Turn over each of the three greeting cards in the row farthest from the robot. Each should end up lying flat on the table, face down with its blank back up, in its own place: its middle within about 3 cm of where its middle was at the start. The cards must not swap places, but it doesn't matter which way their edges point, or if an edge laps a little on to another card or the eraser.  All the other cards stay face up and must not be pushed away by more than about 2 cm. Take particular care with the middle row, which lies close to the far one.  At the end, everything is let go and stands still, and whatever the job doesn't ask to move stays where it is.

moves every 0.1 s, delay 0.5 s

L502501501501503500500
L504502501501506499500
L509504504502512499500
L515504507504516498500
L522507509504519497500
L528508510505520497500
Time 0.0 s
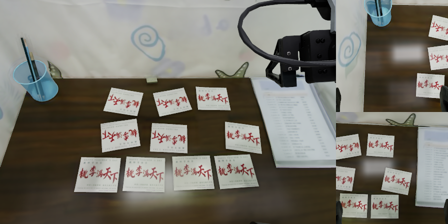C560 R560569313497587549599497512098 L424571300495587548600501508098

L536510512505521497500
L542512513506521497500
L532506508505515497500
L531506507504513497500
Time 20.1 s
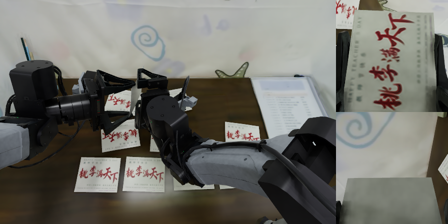C560 R486613334459523589492595472098 L486607322588527539513407534090

R502501499 L498502503
R502501499 L499502502
L499501501
hold
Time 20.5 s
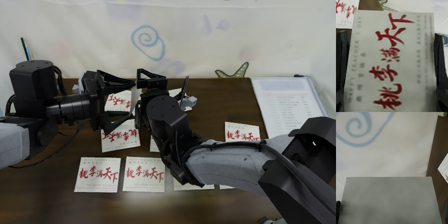C560 R486613334459523588492596472098 L486607322588527539513407534089

hold
hold
hold
hold
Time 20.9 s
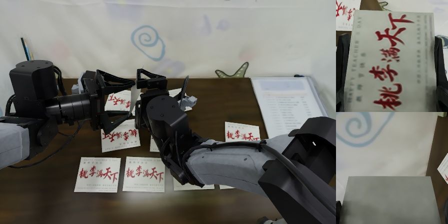C560 R486613334459523588493596472098 L485608322587527540514407534089

R501502499
hold
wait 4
R501500500500499501500
R501500500500498502500
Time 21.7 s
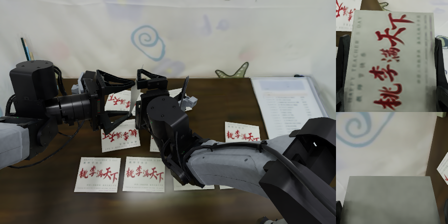C560 R487613334459523588493596472098 L485608322587528540514407534089

R502500500500498503500
R501499499500497504500
R501500501500498503500
R499500502
R498500502
R498500503
R497500503
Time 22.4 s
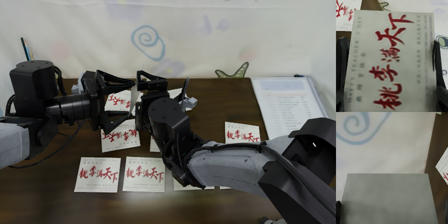C560 R486614333457522587492596472098 L485608322587528540514407534089

R496500504
R496499505
R496498505
R496498505
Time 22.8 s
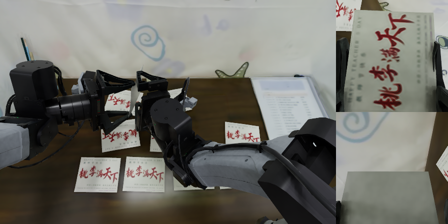C560 R486613333455522587492596472098 L485608322587528540514407534089

R496498505
R496498505
R496498505
R496498505
R496499505
R497500503
R499500502
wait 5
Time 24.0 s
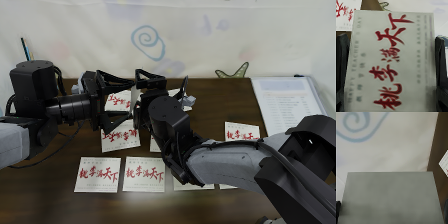C560 R485613334455522587491595471098 L485608322587528540514407534089

R500501500500500500495
R500501500500500500495
R501500500500501500495
R500499500500500500495
R501500500500500500495
R501501499500500500495
R501501499500500500495
